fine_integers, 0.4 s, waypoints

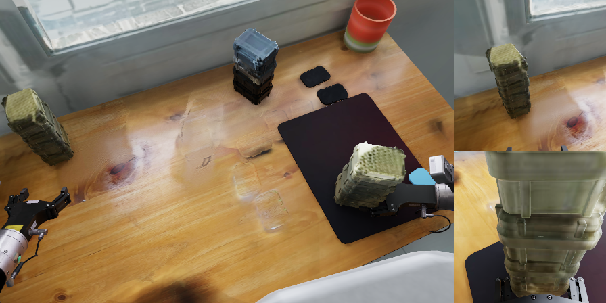R 299 -321 23, 45 81 -37, 87 -49 0, 62. L 469 336 124, 80 -21 -57, -26 -96 -1, 71. Camera 110 73 799, 44 -14 -88, -31 -95 0
29905,-32074,2338,-19087,-11192,-12967,6209,46947,33624,12423,26582,-3647,14032,7060

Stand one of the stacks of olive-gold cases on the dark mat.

29739,-32310,1819,-19202,-11078,-12922,7060,46947,33624,12423,26582,-3647,14032,7060
